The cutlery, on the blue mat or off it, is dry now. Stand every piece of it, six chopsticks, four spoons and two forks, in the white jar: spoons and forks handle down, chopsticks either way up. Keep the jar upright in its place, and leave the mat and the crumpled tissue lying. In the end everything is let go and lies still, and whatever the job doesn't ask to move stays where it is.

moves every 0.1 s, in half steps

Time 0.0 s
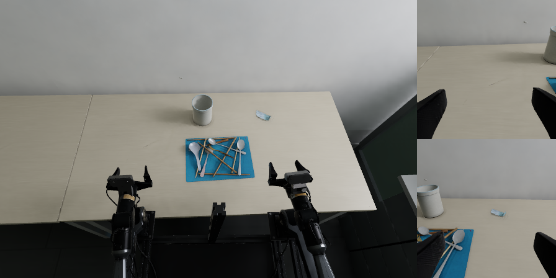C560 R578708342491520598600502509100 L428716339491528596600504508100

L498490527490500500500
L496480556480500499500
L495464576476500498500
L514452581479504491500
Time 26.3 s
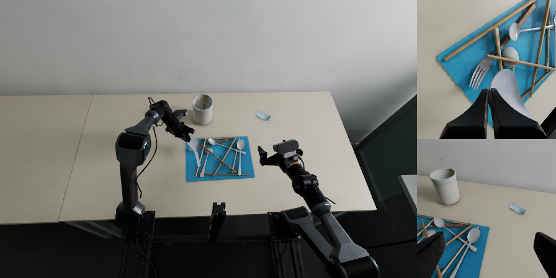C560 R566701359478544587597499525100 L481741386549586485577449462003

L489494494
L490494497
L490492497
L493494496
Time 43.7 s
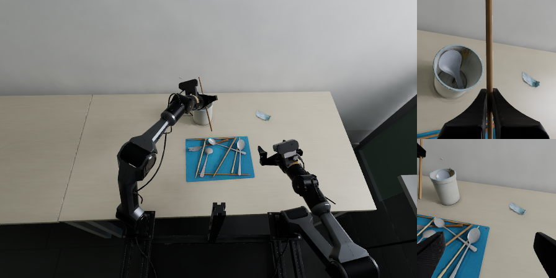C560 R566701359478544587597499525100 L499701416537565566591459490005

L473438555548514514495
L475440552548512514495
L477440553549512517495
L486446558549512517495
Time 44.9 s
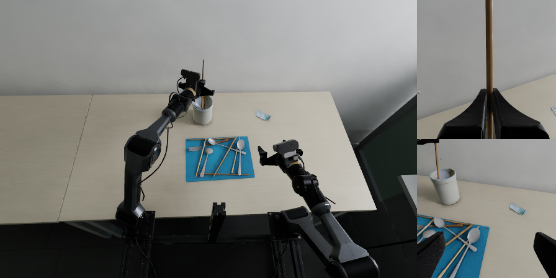C560 R566701359478544587597499525100 L498698439540534585592491461005

L506596505
L504590501
L504562501
L504550501
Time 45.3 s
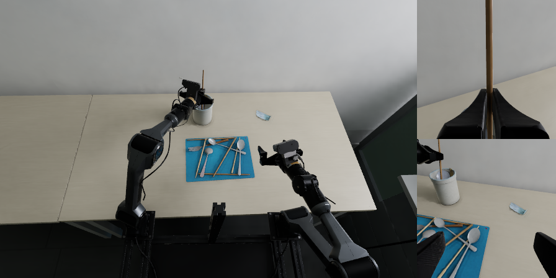C560 R566701359478544587597499525100 L498712439539534585592491462005

L503542503
L504542501
L506542499
L504536498
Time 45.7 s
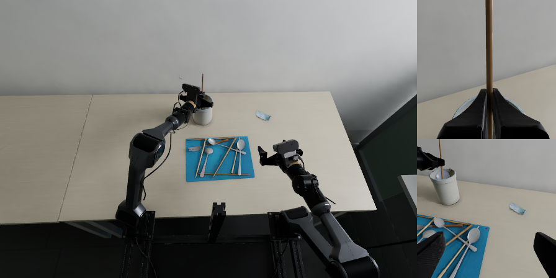C560 R566701359478544587597499525100 L498717439539534586592491462005

L506530499
L506526499
L506524499
L507526498
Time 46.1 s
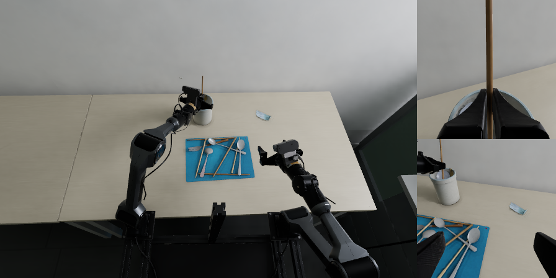C560 R566701359478544587597499525100 L497720439539533586592491462005

L507526498
L507520498
L507514498
L507510498
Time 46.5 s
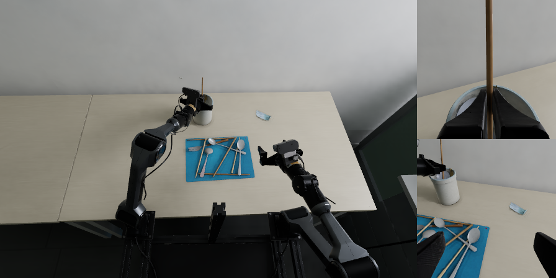C560 R566701359478544587597499525100 L497722439539534586592491462005

L507508498
L507508498
L505506497
L504504498
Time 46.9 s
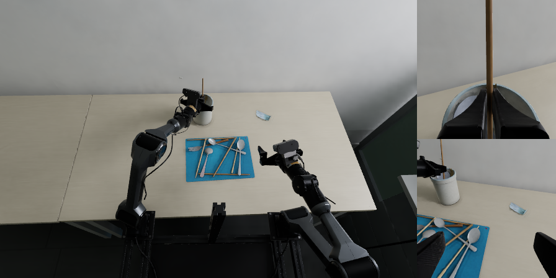C560 R566701359478544587597499525100 L498723439539532586592490462005

hold
hold
hold
hold
L500500500500502500517
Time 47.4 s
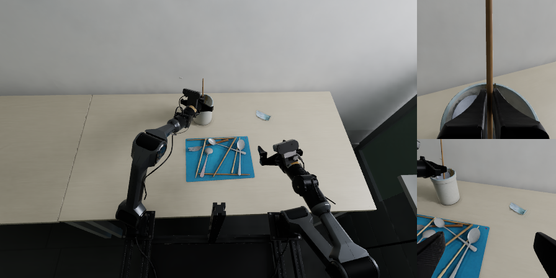C560 R566701359478544587597499525100 L498724438539532586592490462007

L500498500500502500517
L493490489500500500512
L487484479
L477474458495500503500
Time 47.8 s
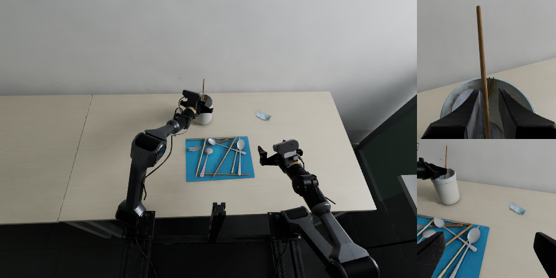C560 R566701359478544587597499525100 L498725437540534585592490461021

L472462446490498502500
L467466436478498505500
L463482428464498509500
L469506428454496512500
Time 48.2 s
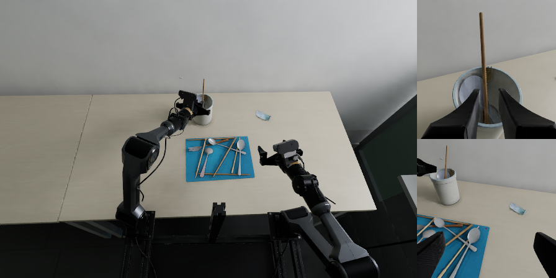C560 R566701359478544587597499525100 L494719427539542582592488462021

L473524429452496515500
L482538431452496515500
L490544430451498512500
L499546429450498511500
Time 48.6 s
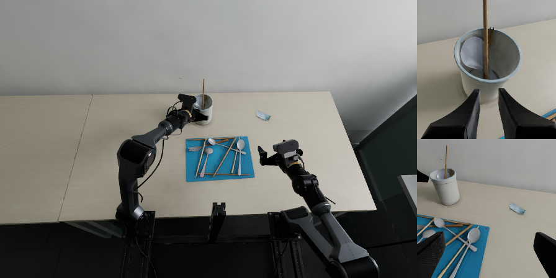C560 R566701359478544587597499525100 L491724417533564569593487467021

L505542431453500510500
L510536431454502512500
L512538429453502510500
L511540426453502510500
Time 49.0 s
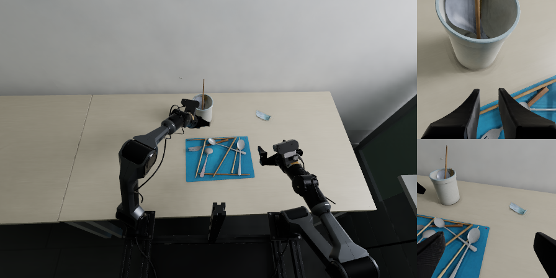C560 R566701359478544587597499525100 L492731406529581551594486470021

L512544422450502511500
L512542419450502513500
L513538418450502513500
L510534415450502513500
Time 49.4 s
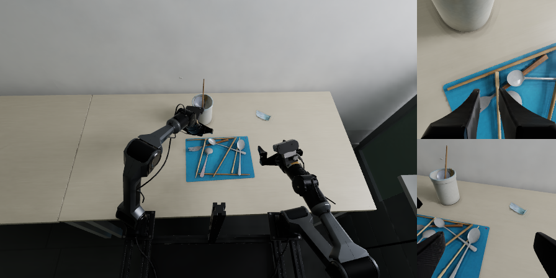C560 R566701359478544587597499525100 L494738395523593528595485472021

L509530414450502513500
L506526417452502515500
L504520426457502514500
L503514440466502510500
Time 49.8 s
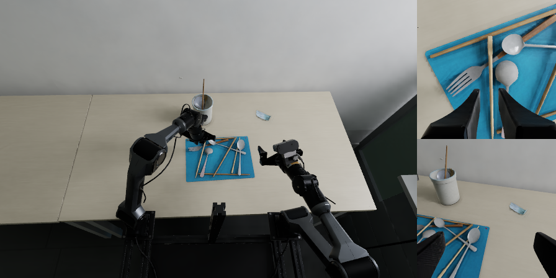C560 R566701359478544587597499525100 L495743382515599503596486474021

L503518456472500508500
L501522467476500507500
L500522474479500506500
L498518477482500506500
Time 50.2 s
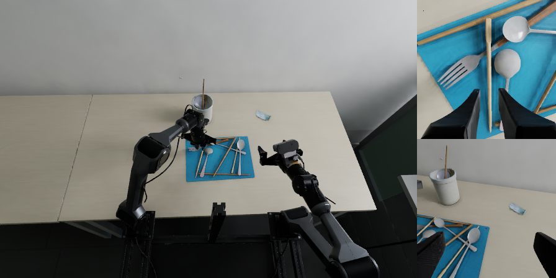C560 R566701359478544587597499525100 L495746379512599494596487475021

L501514480485498506500
L501512480485498506500
L501512480485498506500
L500512482485500506500
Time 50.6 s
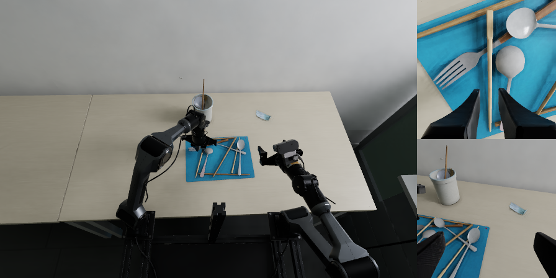C560 R566701359478544587597499525100 L495749377509599489596489476021

L500508484489500504500
L500502484490500502500
L500498487492500501500
L500496487494498501500
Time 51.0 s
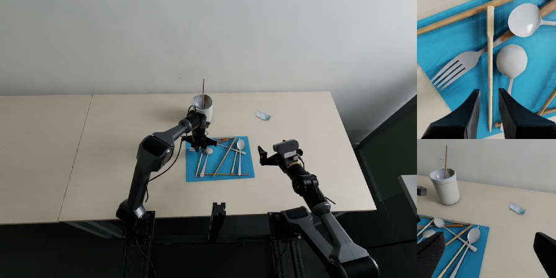C560 R566701359478544587597499525100 L495751377508599487596489476021

L499496489494498501500
L499496489494500501500
L499496489
L499496492
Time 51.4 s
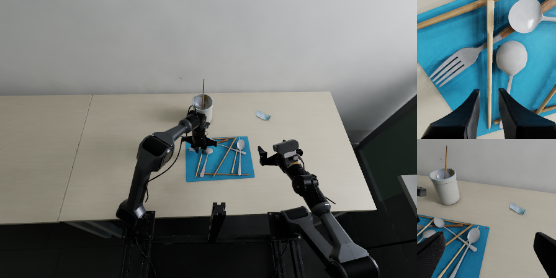C560 R566701359478544587597499525100 L495750376507599485597489477021

L500496497
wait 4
L503512500
L506524499
L507530498500500500500
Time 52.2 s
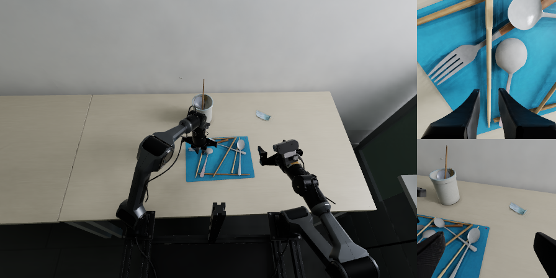C560 R566701359478544587597499525100 L495751375507598484597489476021

L504534498
L503536500
L503534500
L503532500
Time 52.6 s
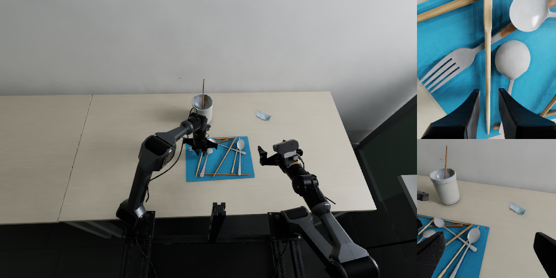C560 R566701359478544587597499525099 L496754375507598483597489477021

L501530498
L501530498
L500526500
L500522500
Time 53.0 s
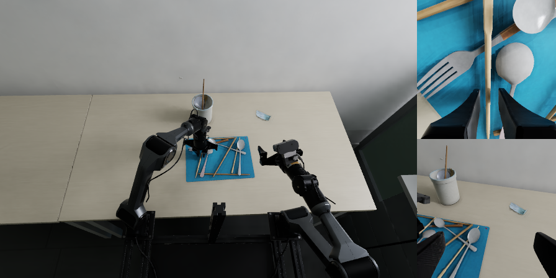C560 R566701359478544587597499525099 L496757374507598483597489477021

L500516500
L500514500
L500514500
L500514500
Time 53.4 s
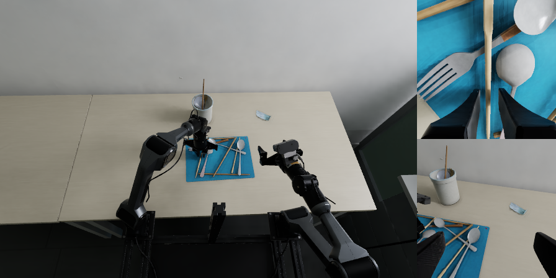C560 R566701359478544587597499525099 L496757375507598483597489477021

L500510500
L500506500
hold
hold
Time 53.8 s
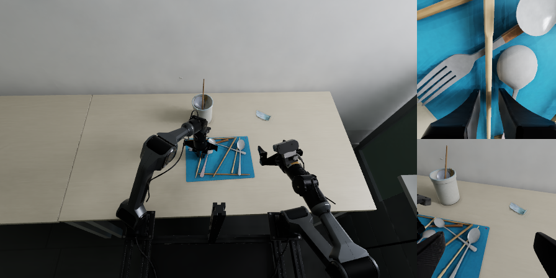C560 R566701359478544587597499525099 L496759375507598484597489477021

hold
L498500499500500500478
L498500499500500500479
L500498500500500500492
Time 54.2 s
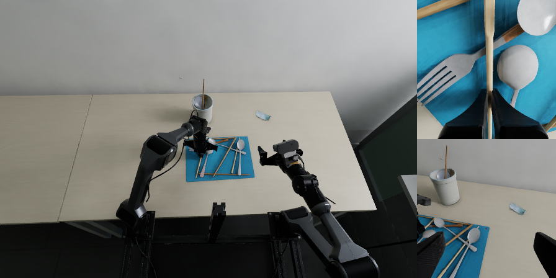C560 R566701359478544587597499525099 L496759374507598483597489477004

hold
L500478500
L500460500
L502418501504500495496
L502380504509500492496
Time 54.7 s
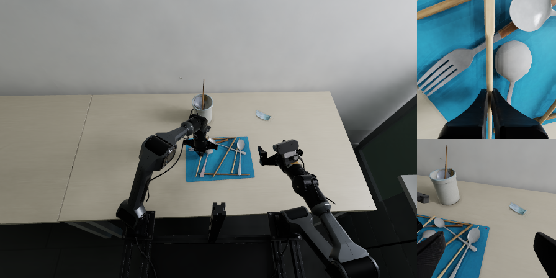C560 R566701359478544587597499525099 L496753374508598484596489476004

L502400504509498492496
L500440503505498497496
L497476500
L497488500
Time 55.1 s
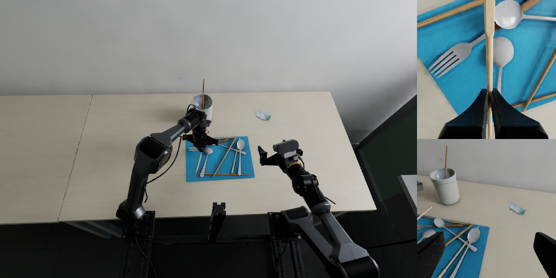C560 R566701359478544587597499525099 L497745375510599488596487475004

L496488502
L496488502
L497490503
L497492503
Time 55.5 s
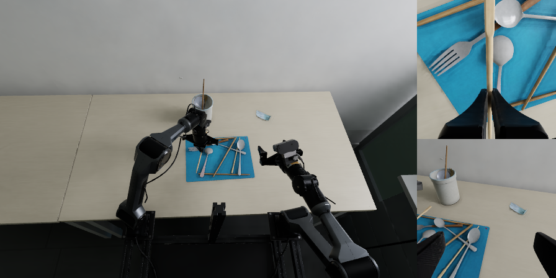C560 R566701359478544587597499525099 L497744375510599487596487476004

L497494503
L497496503
hold
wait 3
L501466511515502491496
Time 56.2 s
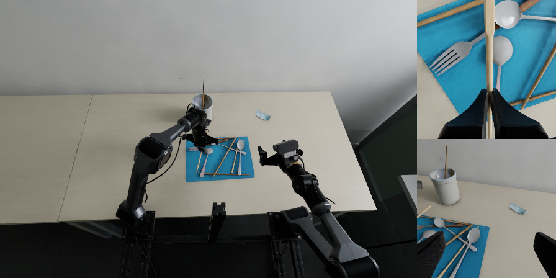C560 R566701359478544587597499525099 L497742375511599488596487476004

L502432523528504484496
L502422548539504481496
L503430572545502480496
L499440587547500484496
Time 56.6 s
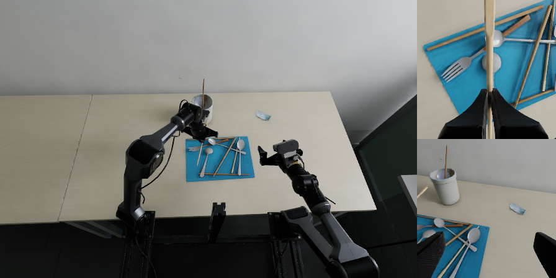C560 R566701359478544587597499525099 L498730381521598506594482473004

L495444591548500485496
L494436596550500487496
L494428599551500485496
L491422599551498488496
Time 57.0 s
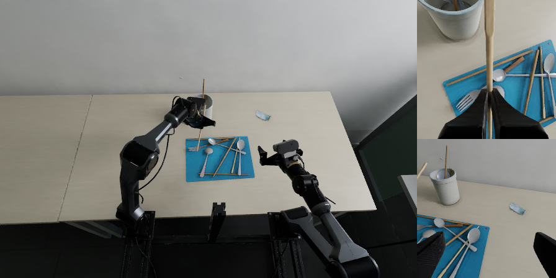C560 R566701359478544587597499525099 L496720395527591530594482469004

L490418598551498488496
L489412595553498489496
L488410591553500489496
L489408589553500489496
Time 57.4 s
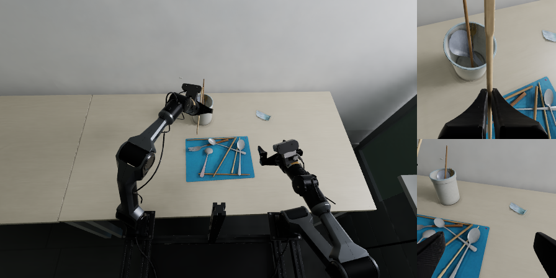C560 R566701359478544587597499525099 L494707409532579553593485467004

L489408586554500490496
L494414586554500490496
L500418582554500490496
L514442587554502490496
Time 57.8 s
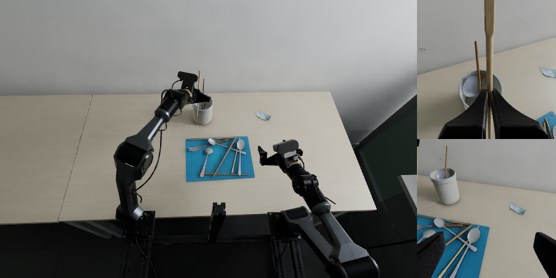C560 R566701359478544587597499525099 L493696421535562570593488464004

L526470591552504491496
L525494570538504495496
L521532551523504498496
L515556538514502499496
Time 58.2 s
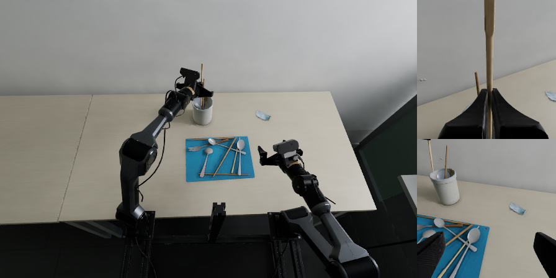C560 R566701359478544587597499525099 L497694432539544581592492461004

L515568533511502499496
L509586520506502499496
L502592510
L502588504
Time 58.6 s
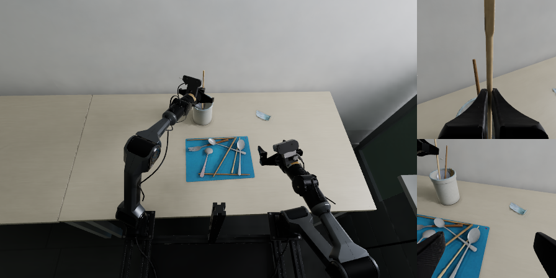C560 R566701359478544587597499525099 L498705434539543582591494460004

L500564503
L500554503
L500546503
L500546503
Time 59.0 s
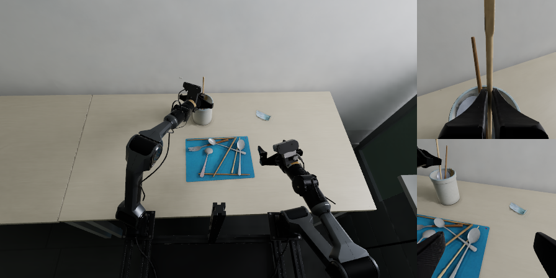C560 R566701359478544587597499525099 L498715434539542582591494460004

L500544503
L500538503
L500532503
L500528503
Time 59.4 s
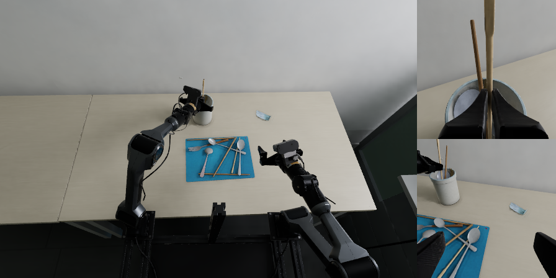C560 R566701359478544587597499525099 L498720434539542582591493459004

L500528503
L500528500
L500530500
L500524500
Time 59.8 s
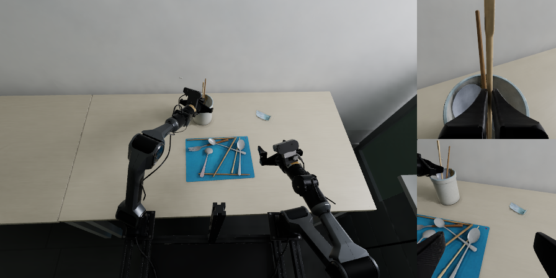C560 R566701359478544587597499525099 L498722434539542582591493459004

L500518503
L500514503
L500512503
L500512503
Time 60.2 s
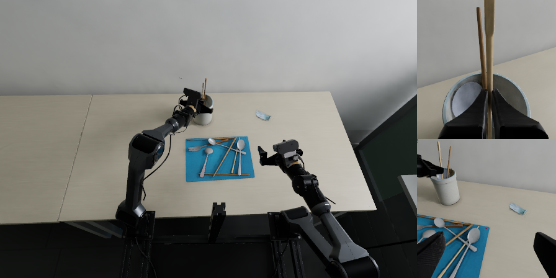C560 R566701359478544587597499525099 L498723434539542582591493459004

L500512503
L500510500
L500508500
hold
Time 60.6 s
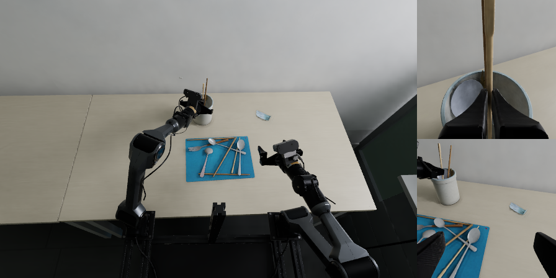C560 R566701359478544587597499525099 L498725434540541582591494459004

hold
hold
hold
hold
L500498500500500500522
